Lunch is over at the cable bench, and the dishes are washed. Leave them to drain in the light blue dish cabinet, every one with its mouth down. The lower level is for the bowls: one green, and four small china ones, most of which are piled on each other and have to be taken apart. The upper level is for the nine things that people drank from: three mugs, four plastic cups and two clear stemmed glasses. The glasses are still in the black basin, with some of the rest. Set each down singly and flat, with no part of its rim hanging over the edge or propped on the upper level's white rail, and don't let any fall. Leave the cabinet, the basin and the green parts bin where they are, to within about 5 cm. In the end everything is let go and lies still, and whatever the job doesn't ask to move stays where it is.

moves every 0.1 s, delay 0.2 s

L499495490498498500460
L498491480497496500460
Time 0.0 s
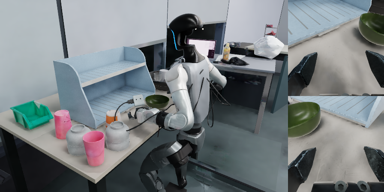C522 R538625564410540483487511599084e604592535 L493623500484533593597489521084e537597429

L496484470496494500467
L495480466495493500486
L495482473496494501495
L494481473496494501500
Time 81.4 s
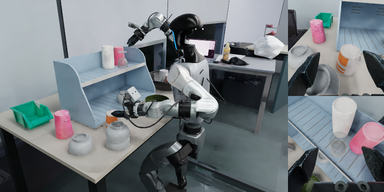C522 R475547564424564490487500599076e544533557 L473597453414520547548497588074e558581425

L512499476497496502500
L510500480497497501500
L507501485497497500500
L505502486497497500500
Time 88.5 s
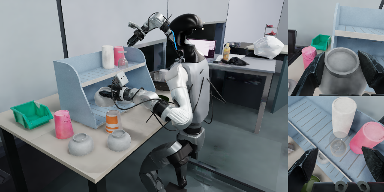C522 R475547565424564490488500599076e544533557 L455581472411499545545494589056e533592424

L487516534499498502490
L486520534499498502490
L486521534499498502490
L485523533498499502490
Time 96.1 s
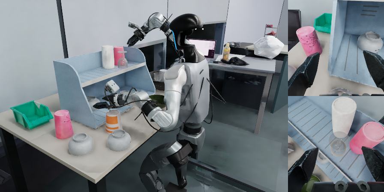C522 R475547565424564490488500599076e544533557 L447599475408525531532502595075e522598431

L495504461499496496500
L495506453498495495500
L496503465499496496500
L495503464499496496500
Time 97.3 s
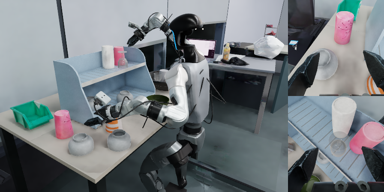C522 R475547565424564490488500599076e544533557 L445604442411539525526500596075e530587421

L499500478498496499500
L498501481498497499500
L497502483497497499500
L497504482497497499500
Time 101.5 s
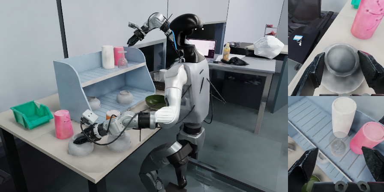C522 R475547565424564490488500599076e544533557 L435619433412544519522502598055e521590425

L496463501501501503490
L496471502501501503490
L496482501501500503490
L497489501501500503490
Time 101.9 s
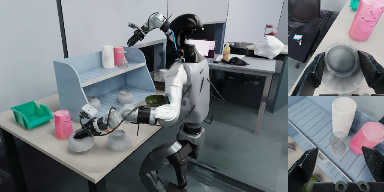C522 R475547565424564490488500599076e544533557 L435612433413545520523502597055e521587423

L496489500501500503490
L496489501501500504490
L496490501501500503490
L497491501500500503490
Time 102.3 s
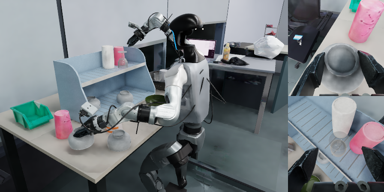C522 R475547565424564490488500599076e544533557 L435612433413545519522501597055e521587422

L498494500
L499496500
hold
hold
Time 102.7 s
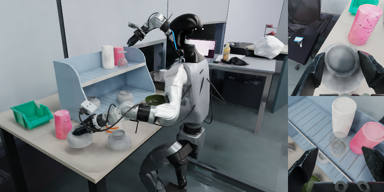C522 R475547565424564490488500599076e544533557 L434609433412543520522501597055e521586422

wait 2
L504492509501501501490
L509484517
L515474528502503502490
L520470534503503502490
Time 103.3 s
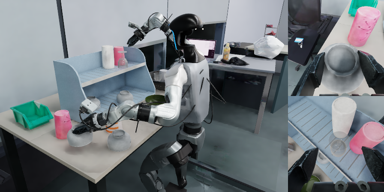C522 R475547565424564490488500599076e544533557 L435607435411542520523502597055e521586422

L524466541504503502490
L527466546504504502490
L526474543503504502490
L523482538502503501490
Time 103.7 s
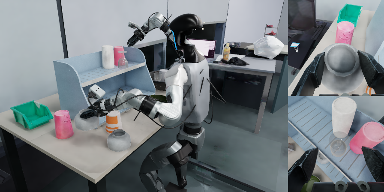C522 R475547565424564490488500599076e544533557 L441595447411538524526500597055e523586421

L519489532
L517492533501502499490
L516496536
L514500534501502498490
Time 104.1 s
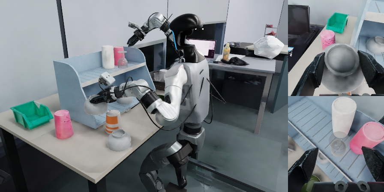C522 R475547565424564490488500599076e544533557 L448586462410533528529499596055e519587423

L510504535
L506508537
L504509530
L500516530499500496490
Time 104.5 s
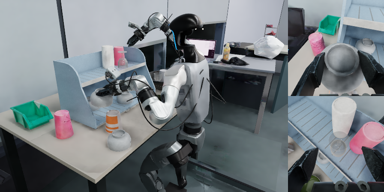C522 R475547565424564490488500599076e544533557 L451583473410532530531498595055e514587426

L496519532498499496490
L495516526498499497490
L491524519497497496490
L486529520496496496490
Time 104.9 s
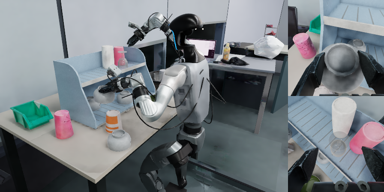C522 R475547565424564490488500599076e544533557 L451585485411533531532496595055e505588432

L483531524496496497490
L481535517495497497490
L479536510495497498490
L479531507496497499490
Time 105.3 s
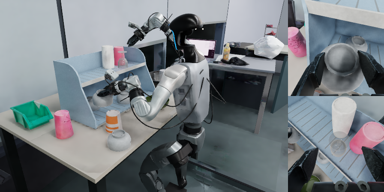C522 R475547565424564490488500599076e544533557 L446596493412539526527497596055e501593441

L485521507497498500490
L489517506
L490514507498500500490
L491513507
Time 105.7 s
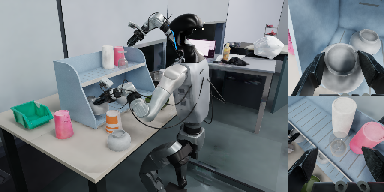C522 R475547565424564490488500599076e544533557 L440606493412542521524500597055e501595444

L493511507498500500490
L494508506
L496504507
L498503506
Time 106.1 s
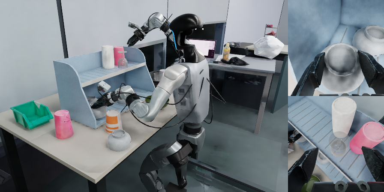C522 R475547565424564490488500599076e544533557 L437611493412544519522501598055e501596445

L499504507
L499505507500501502490
L499507507
L500505506
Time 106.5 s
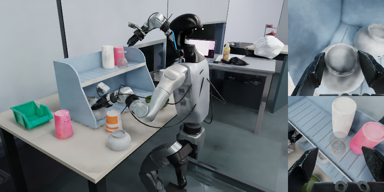C522 R475547565424564490488500599076e544533557 L436612493412543519522501598055e501596446

L500502506
L502501506
L502501506
L502501506
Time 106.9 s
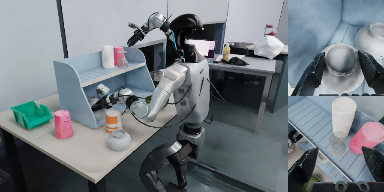C522 R475547565424564490488500599076e544533557 L436613493411542519521501598055e502597446

L502501506
L502501506
L501501504
L501501503
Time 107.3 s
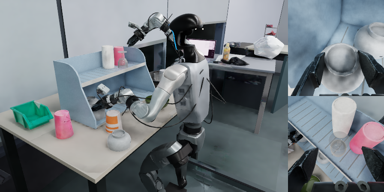C522 R475547565424564490488500599076e544533557 L436613494411542519522502598055e502597447

hold
hold
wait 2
L500501500500499499520
L500501500500500499520
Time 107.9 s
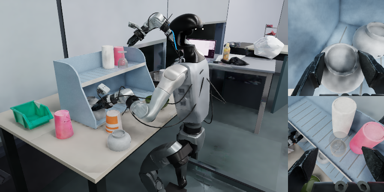C522 R475547565424564490488500599076e544533557 L436613495411542520523502597055e502597447

L500500499500499500514
hold
L499499499
L500499500
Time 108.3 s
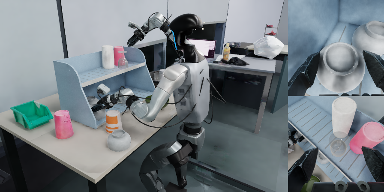C522 R475547565424564490488500599076e544533557 L436614495412543520523502597074e502597447

hold
L500493500
L500487500
L509485498
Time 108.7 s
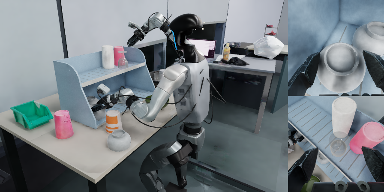C522 R475547565424564490488500599076e544533557 L436613495411542519522502598074e502597447

L516485495
L526484491500502500500
L531482487500503500500
L523486490500503500500
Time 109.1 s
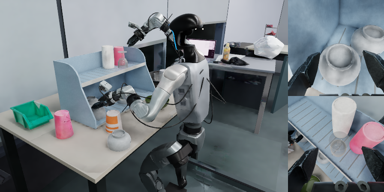C522 R475547565424564490488500599076e544533557 L441608494411542519522502597074e503596445

L518489484501508501500
L516493473501512501500
L512493478501510501500
L510488483504509503500
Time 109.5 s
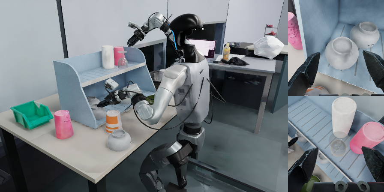C522 R475547565424564490488500599076e544533557 L449606486414544526530504595074e508594436

L511491478503510502500
L514493468501510502500
L511487469502510505500
L512487469502510505500
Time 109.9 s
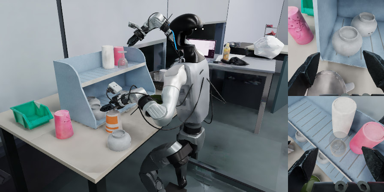C522 R475547565424564490488500599076e544533557 L455606478419544537542501591074e520587424

L512488467501509505500
L513490466500508504500
L514492464499508503500
L515495462499507503500
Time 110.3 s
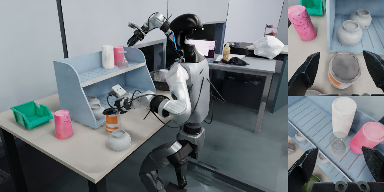C522 R475547565424564490488500599076e544533557 L461604468423542547552499586074e532581418

L516497460498506502500
L510498472498504502500
L511500471497504501500
L515502467498504500500
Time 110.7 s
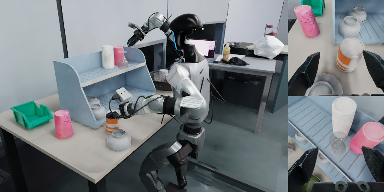C522 R475547565424564490488500599076e544533557 L467603457426540555559500580074e545576417

L518503461497503499500
L516502465497503500500
L514502470497502499500
L512503474
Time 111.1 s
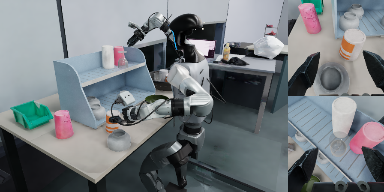C522 R475547565424564490488500599076e544533557 L473603447430540560565500576074e551574418

L510503477498500499500
L508502480
L507502481497500499500
L506501485497499499500
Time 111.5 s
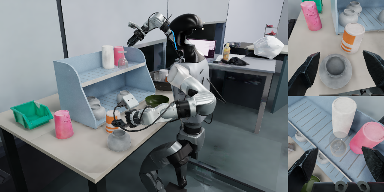C522 R475547565424564490488500599076e544533557 L476604442432539562567501574074e553573419

L505504486497499498500
L505506487498499498500
L504508486498499498500
L504508487
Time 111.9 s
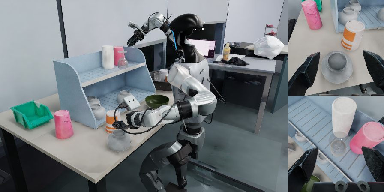C522 R475547565424564490488500599076e544533557 L477604440433540562568501573074e553573419

L504507489498498498500
L504504491498498498500
L504503492498498498500
L503503493498498498500
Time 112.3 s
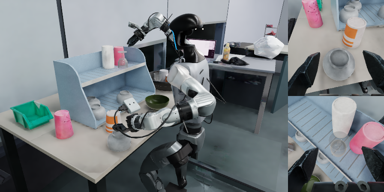C522 R475547565424564490488500599076e544533557 L478606438433540563569502572074e553574419

L503503493498498498500
L503503493499498498500
L503502494
L502501496
L501500498
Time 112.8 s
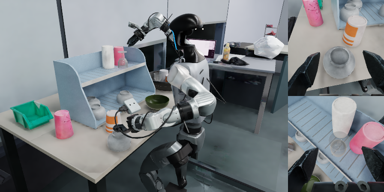C522 R475547565424564490488500599076e544533557 L478606437433541562568501573074e553574419

hold
hold
L498507502
L496515505
L494521509
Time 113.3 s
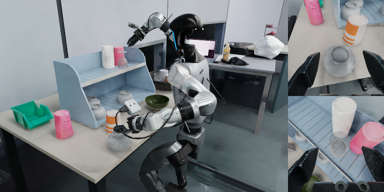C522 R475547565424564490488500599076e544533557 L478607437433542561568501573074e553575419

L493523510
L492522511
L492522511
L493518509
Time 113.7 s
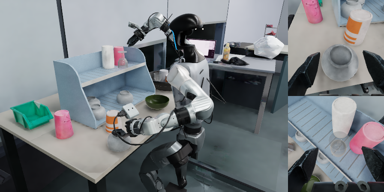C522 R475547565424564490488500599076e544533557 L476613439433541561568501573074e551578420

L495515508
L496511506
L497508506
L498504505500501500464
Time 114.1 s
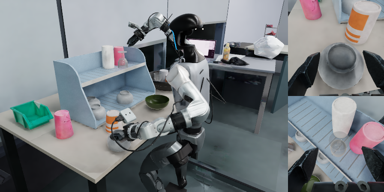C522 R475547565424564490488500599076e544533557 L473619442433542561568501574074e548583421

L499502504500501500464
L500501503500501500478
L500502503500501499483
L500502503500501499483
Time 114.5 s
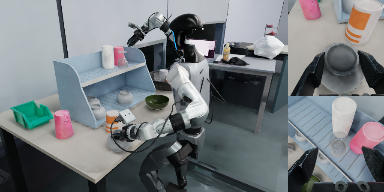C522 R475547565424564490488500599076e544533557 L473619442432541561568502574056e548583421

L500502503500501499483
L500498503
L501493502
L501485502
L500478501
L497470502
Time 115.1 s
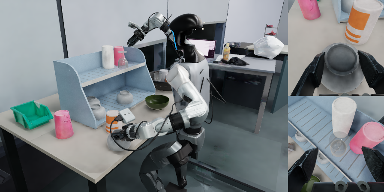C522 R475547565424564490488500599076e544533557 L473619442434544561568502573056e548582420

L495465502502500503490
L496474502502500503490
L496484502502500503490
L497491501502499503490
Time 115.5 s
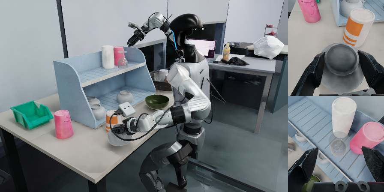C522 R475547565424564490488500599076e544533557 L474612442435545561569501573056e549577419

L497493500
L497493500
L497494500
L498495500
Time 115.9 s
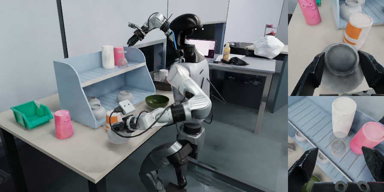C522 R475547565424564490488500599076e544533557 L473610443434544561568501573056e549576418

L499496501
L499497501
hold
hold
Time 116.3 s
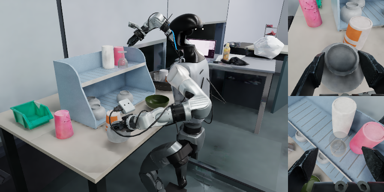C522 R475547565424564490488500599076e544533557 L473609443433542561568501573056e549576418

hold
L498488502501501501490
L496476504502501502490
L493461510504501504490
L491452515506501505490
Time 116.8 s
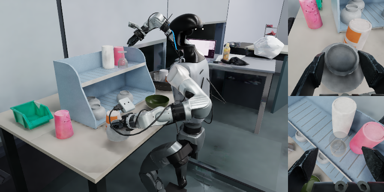C522 R475547565424564490488500599076e544533557 L472605443433541562568502573056e549575418

L488454531507502505490
L487460544507502505490
L489476548505501503490
L492488544504500502490
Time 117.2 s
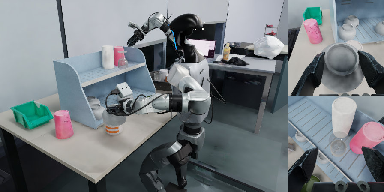C522 R475547565424564490488500599076e544533557 L468589453431531566569501572056e546571416

L493496541
L496500529
L496504529501500499490
L494505531
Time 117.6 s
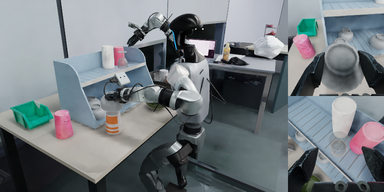C522 R475547565424564490488500599076e544533557 L465585468431527567570501571056e538572415

L495505540501501500490
L497506528
L497508528
L496509532
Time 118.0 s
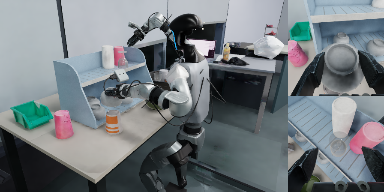C522 R475547565424564490488500599076e544533557 L462585478431525568570501571056e529573416

L497508532
L498512529
L497514529499500497490
L497516533498500497490
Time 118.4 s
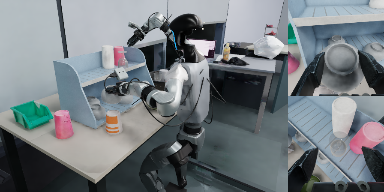C522 R475547565424564490488500599076e544533557 L461586489431525568570500571056e518574418

L497520532496499496490
L497526533495499496490
L496530532493499496490
L496528526493500497490
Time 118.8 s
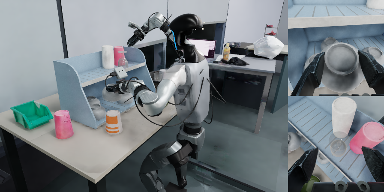C522 R475547565424564490488500599076e544533557 L459589501431525568570498571056e507577425

L493528523491499499490
L490529522491499499490
L490527523492499500490
L491519515494499501490
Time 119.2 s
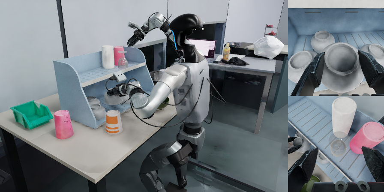C522 R475547565424564490488500599076e544533557 L458599511433534566569496572056e500585435

L492514512495500502490
L491510512496500502490
L492507513496500503490
L493505511497501503490
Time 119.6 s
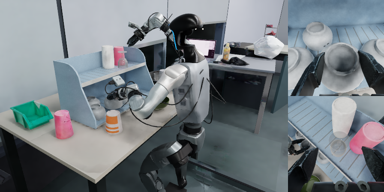C522 R475547565424564490488500599076e544533557 L456608516434541563568498573056e498590442

L494502509497501503490
L495498507498501504490
L496497507499501504490
L496498506499501505490
